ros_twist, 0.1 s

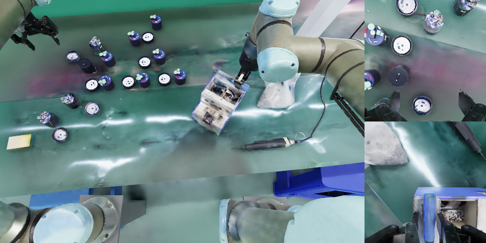R 474 -211 169, 0 0 -100, -83 56 0, 30. L 620 534 200, 0 0 -100, -34 94 0, 87. Camera 82 -2 764, 37 1 -93, 1 -100 -1

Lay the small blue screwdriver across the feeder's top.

right_twist: {linear: {x: 0.000, y: 0.000, z: 0.000}, angular: {x: 0.00, y: -0.03, z: 0.00}}
right_gripper: {position: 0.040}
left_twist: {linear: {x: 0.000, y: 0.000, z: 0.000}, angular: {x: 0.00, y: 0.00, z: 0.00}}
left_gripper: {position: 0.088}
